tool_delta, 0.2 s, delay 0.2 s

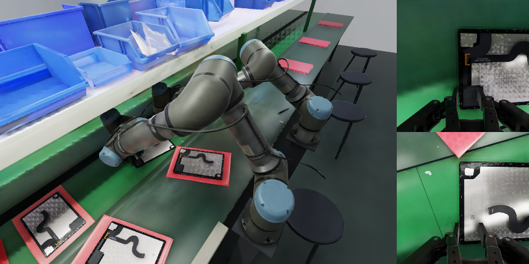R -208 789 792, -6 100 -6, -80 -9 -60, 39. L -323 788 605, 10 99 5, 79 -11 60, 39. Camera 790, 0 69 72, 100 0 0

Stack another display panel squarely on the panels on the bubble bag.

R502503496501500500499 L500503496500500500499
